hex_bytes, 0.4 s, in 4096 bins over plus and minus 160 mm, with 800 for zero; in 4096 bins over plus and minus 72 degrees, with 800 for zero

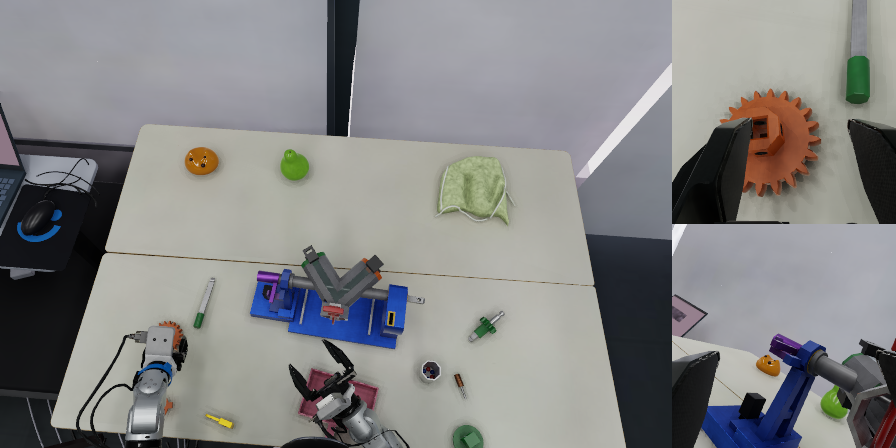R -50 959 217, -62 -37 69, 78 -43 46, 81. L -353 1048 277, -8 62 78, 98 17 -3, 48. Camera 1109, 0 88 47, 100 0 0

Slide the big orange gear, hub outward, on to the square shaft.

80080080080080080000077172F8047B6791749698
